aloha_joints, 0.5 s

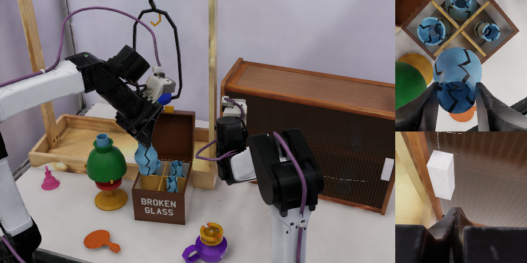R joints 34 101 55 34 23 3, 453 -75 168, 96 19 -20, 19 -98 1, 0. L joints -34 85 88 -58 -1 0, 293 110 247, 47 -32 -82, -55 -83 0, 33. Camera -545 -301 884, 79 26 -55, 31 -95 0
[-0.596, 1.488, 1.536, -1.004, -0.009, -0.005, 0.39, 0.588, 1.772, 0.962, 0.599, 0.400, 0.060, 0.00]

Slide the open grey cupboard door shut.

[-0.596, 1.488, 1.536, -1.004, -0.009, -0.005, 0.12, 0.585, 1.739, 0.933, 0.632, 0.397, 0.060, 0.00]
